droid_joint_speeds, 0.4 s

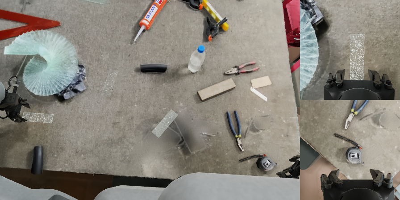R joints -50 -31 -31 122 58 -29 -22, 185 -481 142, 0 0 -100, 70 -72 0, 80. L joints 133 21 -50 -69 -16 -12 42, 357 625 57, 1 0 -100, -100 1 -1, 60. Camera 112 42 1087, 32 2 -95, 6 -100 0

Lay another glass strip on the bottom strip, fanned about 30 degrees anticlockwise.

[0.00, 0.00, 0.00, 0.00, 0.00, 0.00, 0.00, 0.10, 0.29, 0.13, -0.06, 0.02, -0.11, 0.07, -0.19, 0.33]
